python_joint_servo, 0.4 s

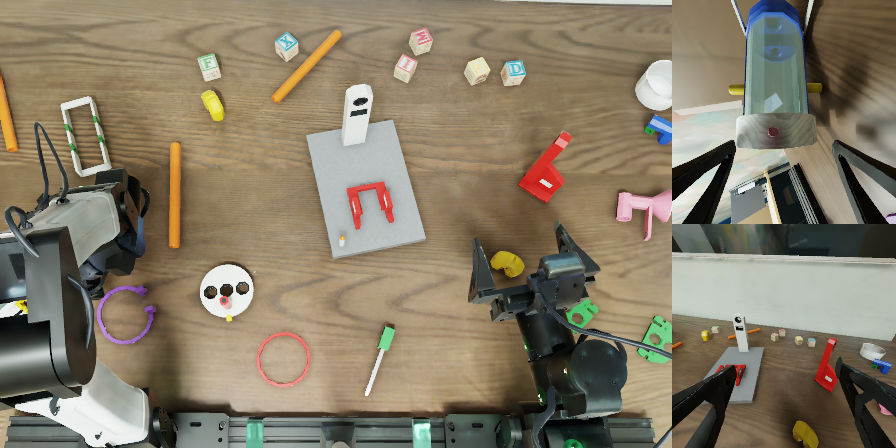R joints 2 1 2 -4 -7 -4, 242 -219 194, 99 16 -6, 17 -98 8, 101. L joints 9 103 47 -51 -63 -21, 194 437 80, -28 86 -43, 16 -40 -90, 101. Camera 40 33 856, 32 -3 -95, 0 -100 4
right.servo_j([0.033, 0.020, 0.028, -0.063, -0.128, -0.077])
right.gripper.move(0.101)
left.servo_j([0.163, 1.804, 0.815, -0.894, -1.101, -0.367])
left.gripper.move(0.101)

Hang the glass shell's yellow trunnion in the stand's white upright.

left.servo_j([0.182, 1.766, 0.779, -0.862, -1.138, -0.297])
